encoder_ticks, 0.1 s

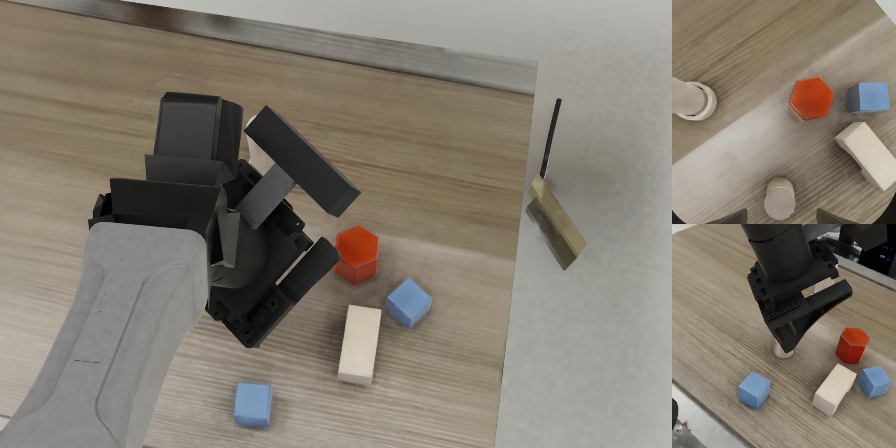R joints 5 74 43 -41 16 39, 235 0 48, 32 -25 -91, -59 -81 1, 60. Camera -18 -127 827, 39 8 -92, 19 -98 0
2105,2892,2541,1584,2230,2487,60

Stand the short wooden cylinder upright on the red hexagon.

2099,2929,2508,1650,2230,2480,60
